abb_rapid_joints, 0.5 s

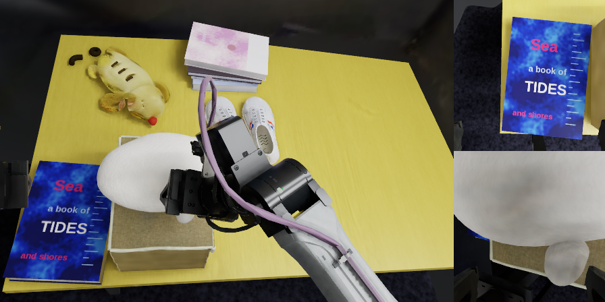R joints 33 78 87 -68 -13 39, 248 -21 287, 30 47 -83, 4 -88 -48, 70. L joints 14 74 91 -80 6 11, 271 278 306, 47 1 -88, 3 -100 1, 90. Camera 1 2 853, 51 -15 -84, -8 -99 14
T_ROB_R: MoveAbsJ [32.9,78.3,87.1,-67.8,-13.4,38.9], vmax, fine, tool0;
T_ROB_R: g_MoveTo 69.5;
T_ROB_L: MoveAbsJ [13.8,74.2,91.4,-79.8,6.2,10.7], vmax, fine, tool0;
T_ROB_L: g_MoveTo 89.6;

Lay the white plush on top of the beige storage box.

T_ROB_R: MoveAbsJ [29.7,80.8,102.4,-89.9,-14.1,35.8], vmax, fine, tool0;
T_ROB_R: g_MoveTo 70.4;
